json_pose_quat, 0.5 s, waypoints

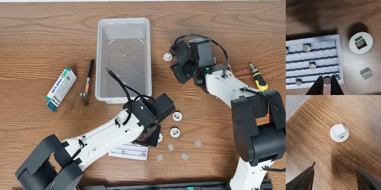R 454 -93 53, 52 36 -77, 60 -80 4, 48. L 186 33 68, -1 1 -100, -23 -97 0, 10. Camera 24 4 926, 34 3 -94, 0 -100 -3
{"right": {"position": [0.454, -0.093, 0.053], "rotation": [0.088, -0.891, -0.307, -0.324], "gripper": 0.048}, "left": {"position": [0.186, 0.033, 0.068], "rotation": [0.003, -0.993, 0.117, 0.006], "gripper": 0.010}}

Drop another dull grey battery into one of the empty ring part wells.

{"right": {"position": [0.521, -0.066, 0.049], "rotation": [0.198, -0.765, -0.533, -0.303], "gripper": 0.049}, "left": {"position": [0.216, -0.080, 0.050], "rotation": [-0.006, -0.995, 0.097, 0.001], "gripper": 0.007}}
